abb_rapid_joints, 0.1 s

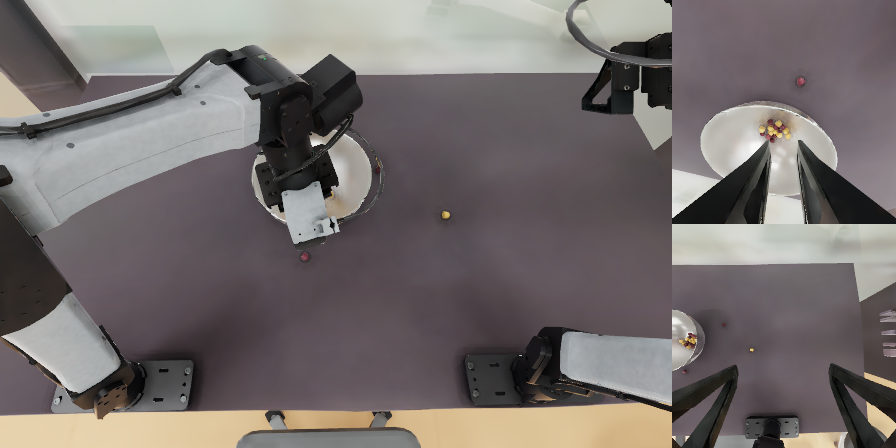R joints -14 78 99 -84 -6 -12, 279 -357 310, 47 0 -88, 0 -100 0, 98. L joints -47 106 91 -68 -1 115, 255 36 126, 9 -7 -99, -29 95 -10, 29. Camera -33 -2 617, 45 -2 -89, -2 -100 1
T_ROB_R: MoveAbsJ [-13.5,77.9,99.2,-84.0,-6.3,-11.6], vmax, fine, tool0;
T_ROB_R: g_MoveTo 98.2;
T_ROB_L: MoveAbsJ [-47.4,106.5,90.7,-67.7,-0.8,115.2], vmax, fine, tool0;
T_ROB_L: g_MoveTo 29.1;

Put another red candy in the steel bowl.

T_ROB_L: MoveAbsJ [-57.1,97.2,82.2,-66.3,-14.6,114.2], vmax, fine, tool0;
T_ROB_L: g_MoveTo 30.1;
